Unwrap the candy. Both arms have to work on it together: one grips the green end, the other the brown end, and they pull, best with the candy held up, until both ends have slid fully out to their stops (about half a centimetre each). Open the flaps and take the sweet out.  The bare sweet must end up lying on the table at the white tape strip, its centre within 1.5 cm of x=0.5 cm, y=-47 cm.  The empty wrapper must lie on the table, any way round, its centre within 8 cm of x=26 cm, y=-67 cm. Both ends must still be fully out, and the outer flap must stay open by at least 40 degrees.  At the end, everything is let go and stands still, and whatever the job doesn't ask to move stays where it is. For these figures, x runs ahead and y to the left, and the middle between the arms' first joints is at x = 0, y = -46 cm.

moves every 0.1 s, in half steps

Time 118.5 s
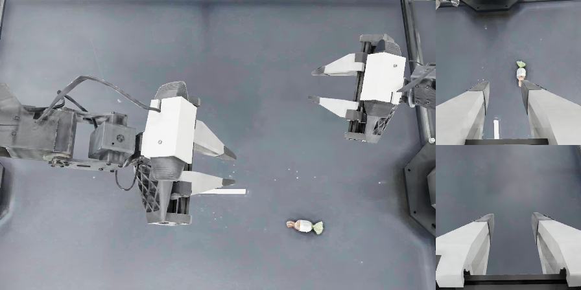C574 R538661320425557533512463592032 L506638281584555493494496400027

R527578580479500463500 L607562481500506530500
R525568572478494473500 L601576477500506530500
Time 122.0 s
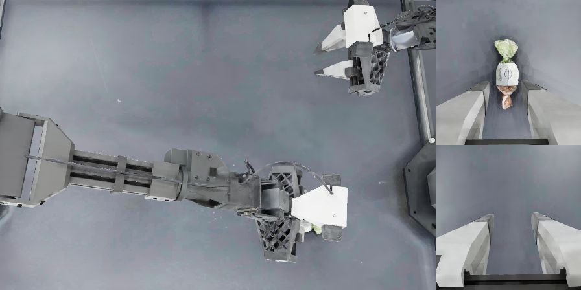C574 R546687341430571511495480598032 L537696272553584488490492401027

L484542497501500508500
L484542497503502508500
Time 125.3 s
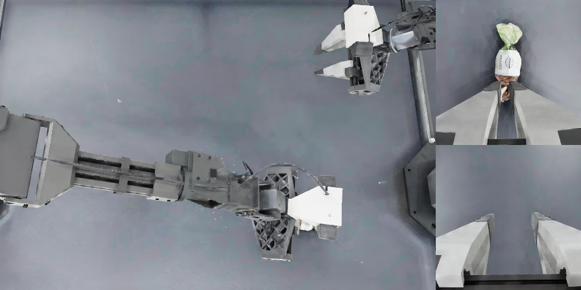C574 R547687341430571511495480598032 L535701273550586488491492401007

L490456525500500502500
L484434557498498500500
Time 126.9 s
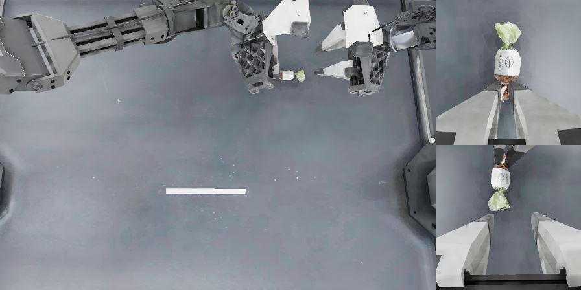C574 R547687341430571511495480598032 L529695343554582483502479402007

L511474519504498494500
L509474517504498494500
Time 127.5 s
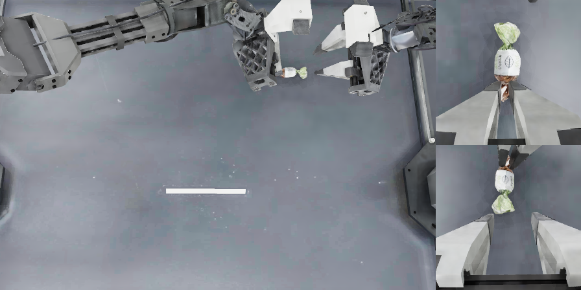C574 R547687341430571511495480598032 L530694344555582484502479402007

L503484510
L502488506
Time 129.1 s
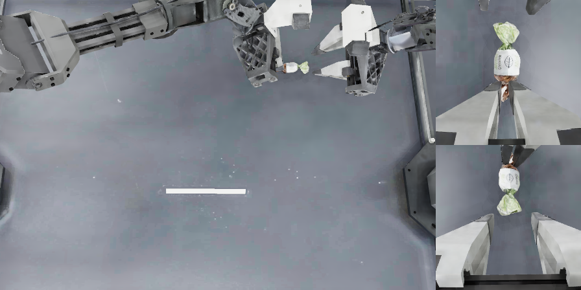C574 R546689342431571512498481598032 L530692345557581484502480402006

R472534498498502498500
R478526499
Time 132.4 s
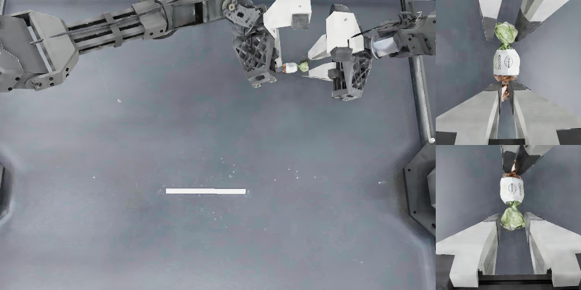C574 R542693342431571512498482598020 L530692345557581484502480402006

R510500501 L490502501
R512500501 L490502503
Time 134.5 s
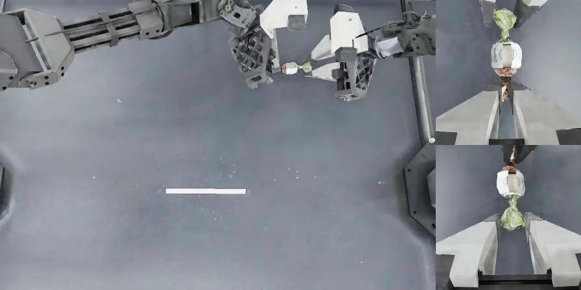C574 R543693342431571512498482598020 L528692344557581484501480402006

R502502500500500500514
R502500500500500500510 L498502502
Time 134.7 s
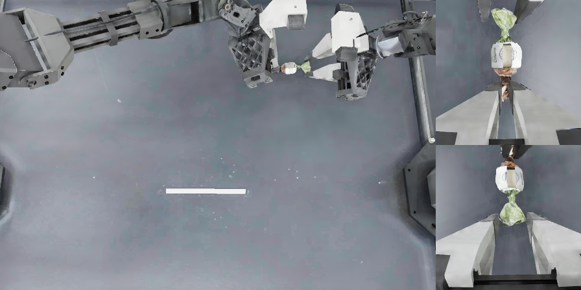C574 R544693342431571513499482598027 L528692345556581484502480402006

R498500498500500500505
R491500493 L506498494
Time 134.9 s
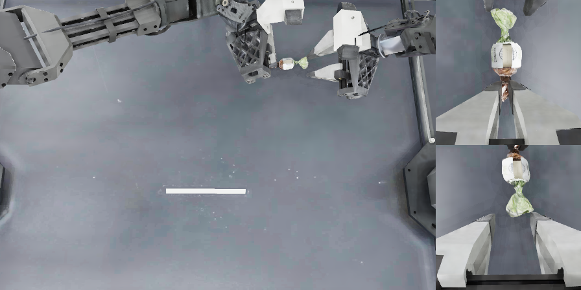C574 R545693343431572513500482598030 L527692347557581485503480402006

R491500493 L507500487
R491498493 L507500487
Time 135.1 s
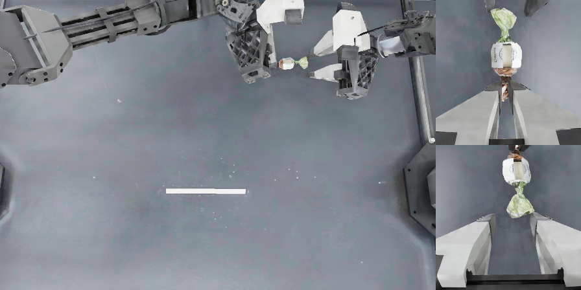C574 R544693343431572513500482598030 L527692347557581485503480402006

R495494492 L507498487
R500486496 L505500488
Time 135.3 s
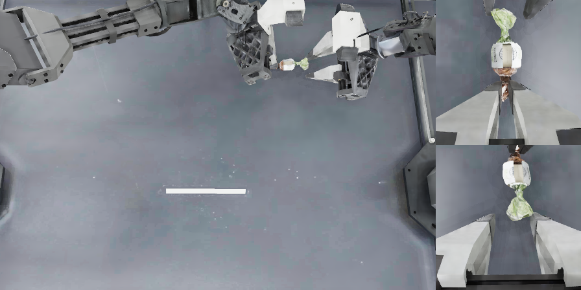C574 R544693342431572513499481598030 L527692346557581485502480402006

R508476497 L505514492500502504500
R512468497 L504526494501500510500
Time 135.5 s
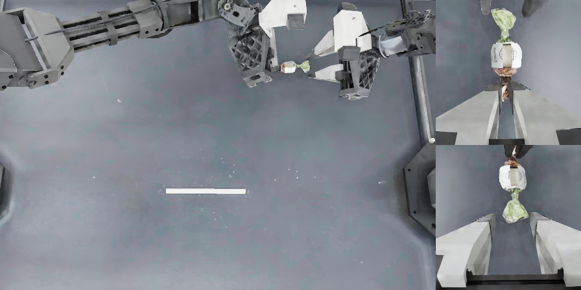C574 R544691341431572512498481598030 L528692345556582485502480402006

R516470499 L502538500501500510500
R516474501 L500554502501500512500
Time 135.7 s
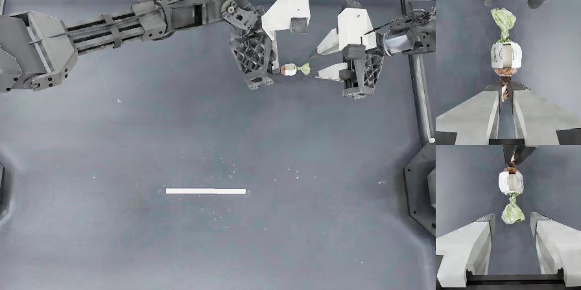C574 R545688341431572512497481598030 L528694345554583485502481402006

R516482503 L498550506501500508500
R512486503 L498540504500500506500
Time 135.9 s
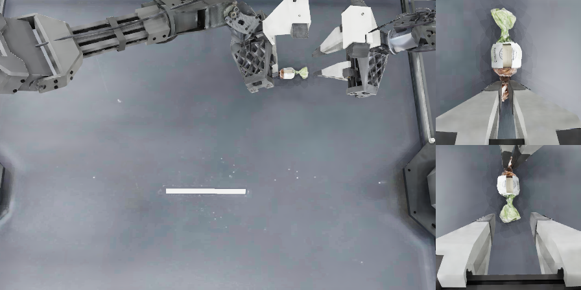C574 R546687341431572512497481598030 L528697344552584485502481402006

R510492503 L500528506
R506496506 L500520506
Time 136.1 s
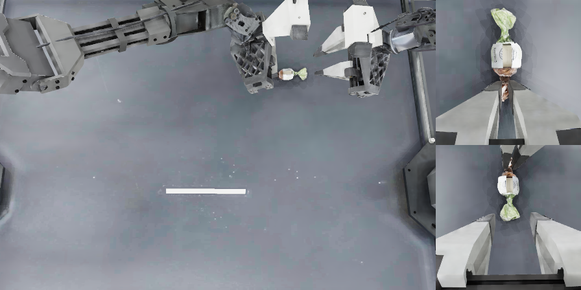C574 R547686341431572512497481598030 L528698345551584485502481402006

R504500506 L502516506500498502519
R504500506 L500518504500498502519
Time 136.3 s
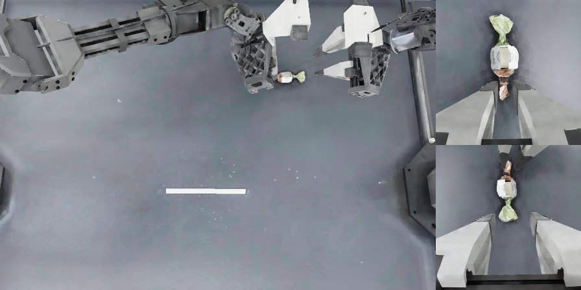C574 R547686341431572512497481598030 L528698345552584485503481402018

R504500506 L500516504500500502512
R504500506 L500516504
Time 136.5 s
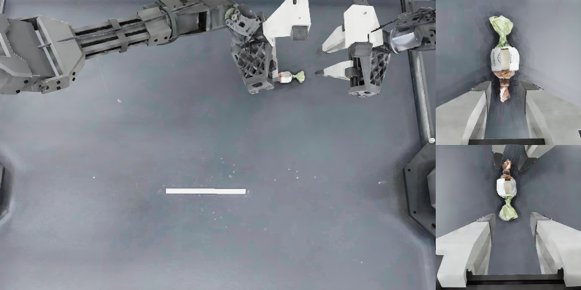C574 R547686341431572512497481598030 L528699345551585485503481402024

R504500504 L500512504
R502500504 L498506504
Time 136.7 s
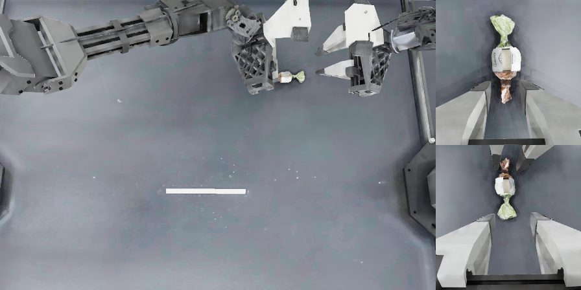C574 R547686341431572512498481598030 L528700345551585485503481402024

L498504504
L496496502
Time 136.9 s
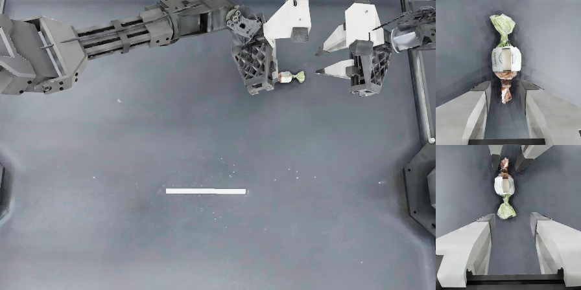C574 R547686341431572512498481598030 L528700345551585485503481402024

L496486504
L494474502
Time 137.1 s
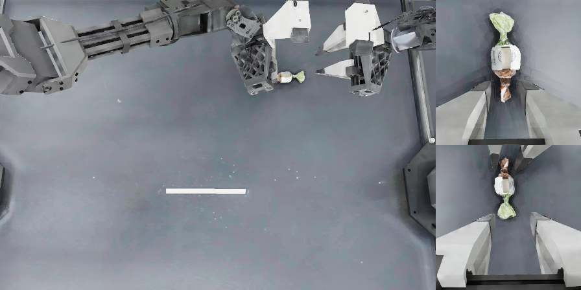C574 R547686341431572512498481598030 L528700345550585485502481402024

L494458504
L486444503498502494500
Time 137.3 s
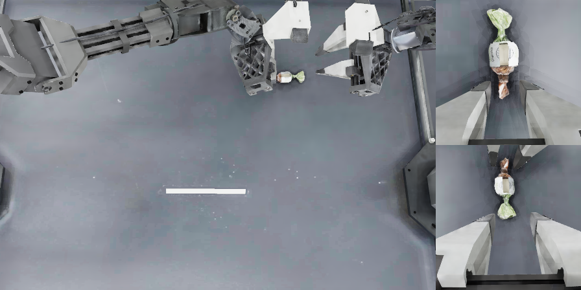C574 R547686341431572512498481598030 L527699344549586484502480402024

L482428501495506488500
L464424496490514477500
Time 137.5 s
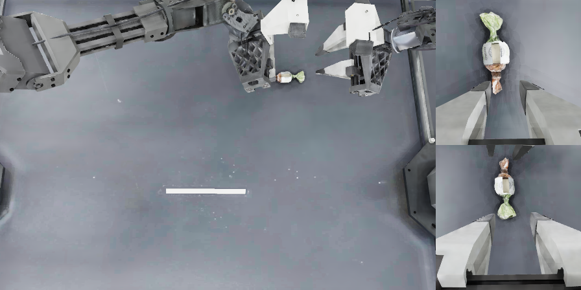C574 R547686341431572512498481598030 L526695343552583480497478402024

L449428493486518469500
R494496496496498496500 L444432496485514463500
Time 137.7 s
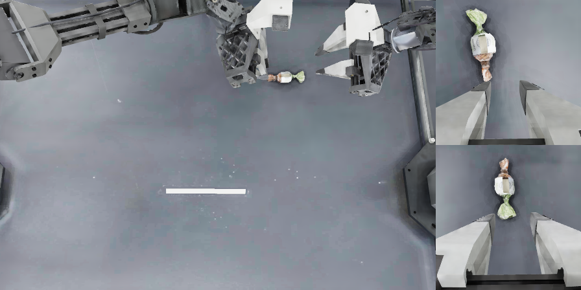C574 R547686341432572512499482598030 L522690342558577473488475404024

R485492491490494495500 L444436498487508459500
R473498482483486485495 L442444502493500458500
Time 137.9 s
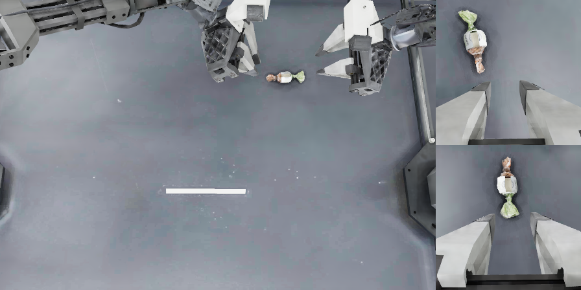C574 R547686341433574508499488599029 L517686342565569469481475405024

R462506472478480477495 L442446506495494458500
R462518470480478467493 L437454514501488462500
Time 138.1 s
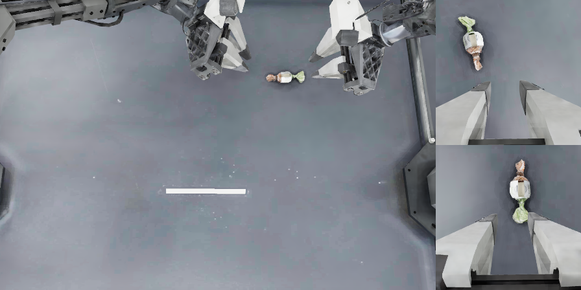C574 R544687338439579499494497600025 L512682343574560470479478405024

R468522476483480461493 L429458521504482464500
R475524488491486455493 L422468527510474467500
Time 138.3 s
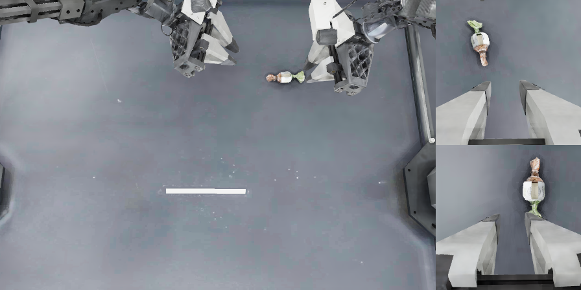C574 R542689336450586492491505599020 L506679345581553475481483403024

R480528497495490452493 L414476532512470473500
R481526509505494450493 L418488532511470481500
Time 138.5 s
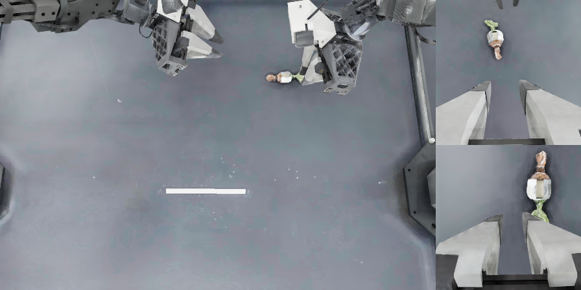C574 R541692336464593489492509599015 L499678348587547485488490401024

R483524519511496449493 L422494527509472487500
R482516525517498457495 L437500516507478491500
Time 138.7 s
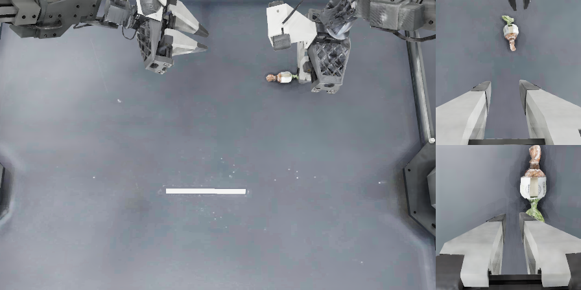C574 R540695338479597491494508600010 L493677350589544493495495400024

R480508529520500465495 L451502511506482496500
R480502527520500475495 L468502504502490498500
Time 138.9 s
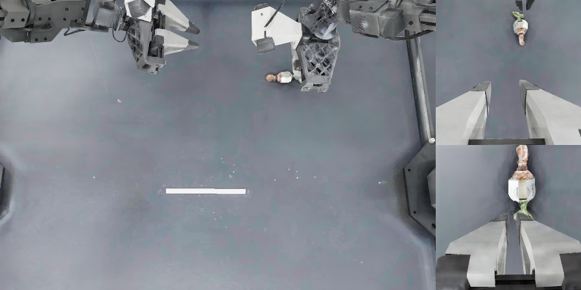C574 R539696340490599496497504600003 L490677351590543498499497400024

R481498521517498483495 L482504499
R485492515512496493500 L488502497
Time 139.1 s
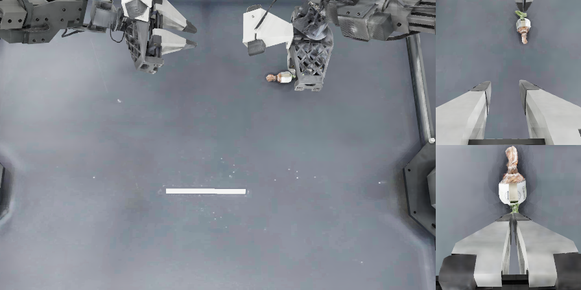C574 R539697341496600499498501600000 L489677352590543499500497400024

R489492509508496499500 L490504497
R488492507506496502500 L490504495
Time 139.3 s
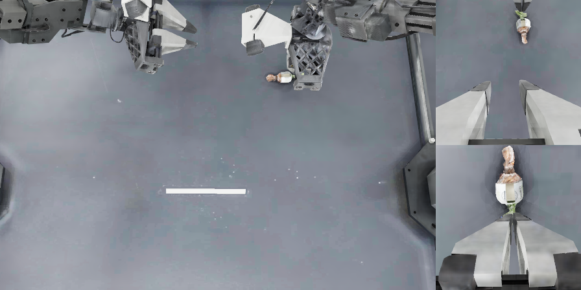C574 R539697342497600500498500600000 L489677351590543499500497400024

R488492503504496502506 L490502497
R486490501504494502500 L492502497
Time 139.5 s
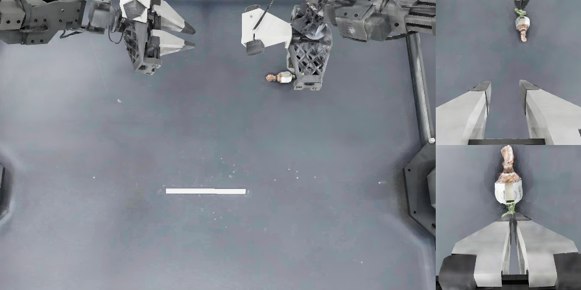C574 R539697342497600501498499600000 L488678351590543499501497400024

R486492503504496504500 L496498498
R490492503
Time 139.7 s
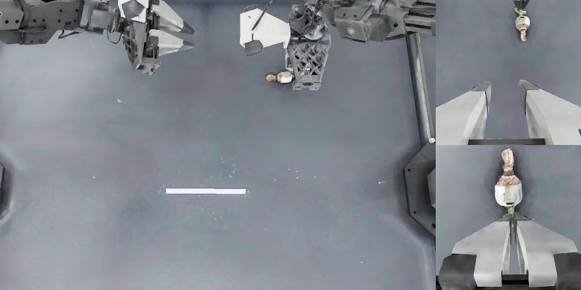C574 R538696342497600501497499600000 L488677351590543499501497400024

R492494501
R496494502
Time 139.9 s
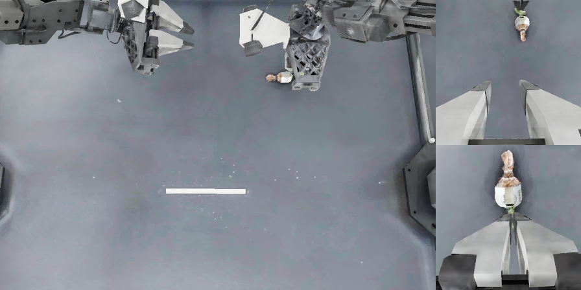C574 R538696342496600501497498600000 L488677351590543499501496400024

R496494500
R498496502
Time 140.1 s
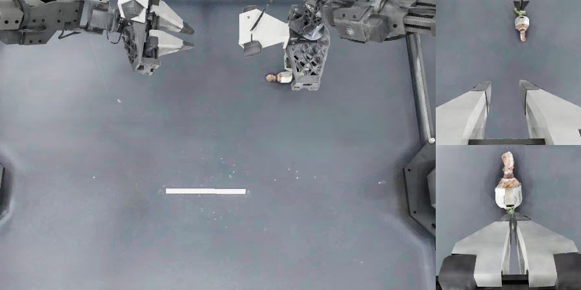C574 R537696342496600502496498600000 L488677351590543499501496400024

R498496502
hold
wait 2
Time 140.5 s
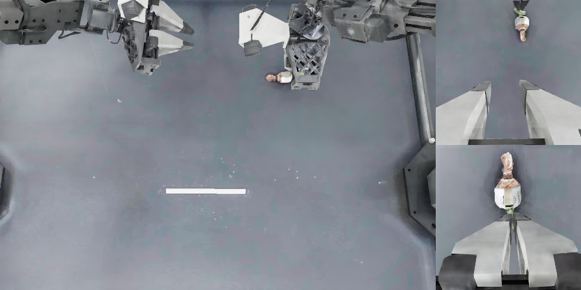C574 R537696342496600502496498600000 L488677351590543499501496400024

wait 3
R492506495500496500500
R485510489500492498500
R483514489500492500500
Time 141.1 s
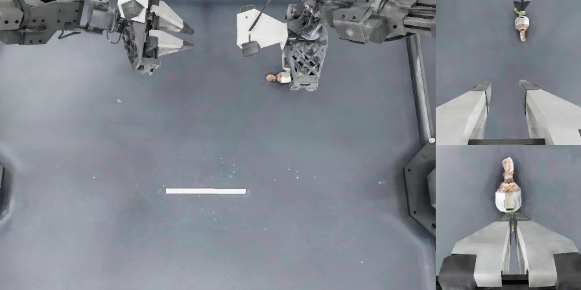C574 R536695342495600503495497600000 L488677351590543499501496400024

R489522489
R498520494
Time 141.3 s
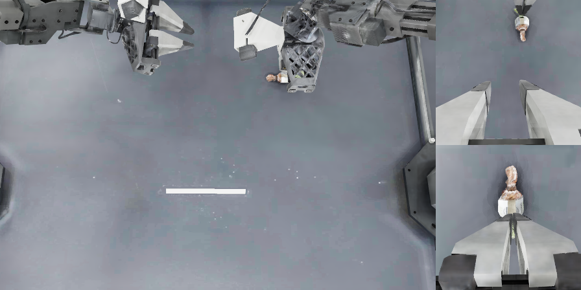C574 R534696342494600503493496600000 L488677351590543499501496400024

R502518494
R506516494
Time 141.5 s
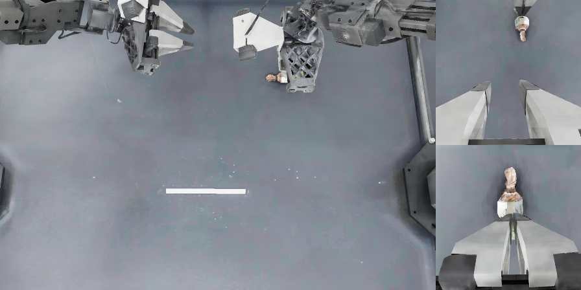C574 R534696342494600504493496600000 L488677351590543499501496400024

R506516494
R506514494
R506514494
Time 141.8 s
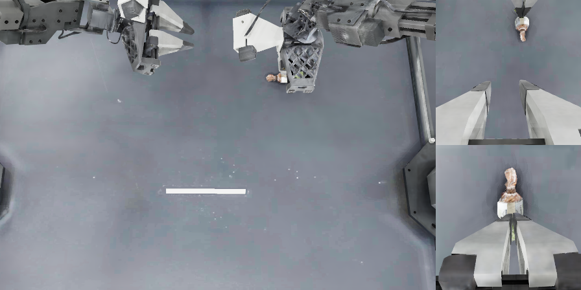C574 R534697342494600503493496600000 L488677351590543499501496400024

R506512494
R504508494
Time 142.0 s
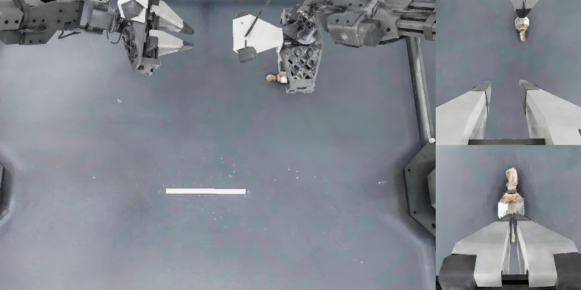C574 R535698341495600503493497600000 L488677351590543499501496400024

R502504496
R504504496
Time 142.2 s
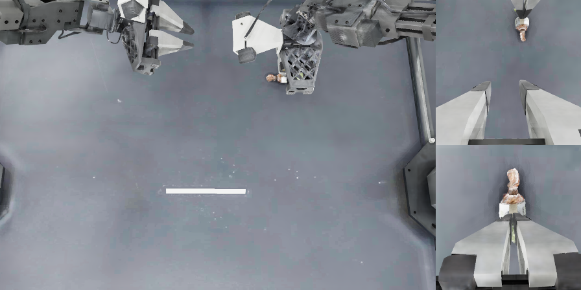C574 R535698341495600502493497600000 L488677351590543499501496400024

R502502498
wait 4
R500506498
R502512500
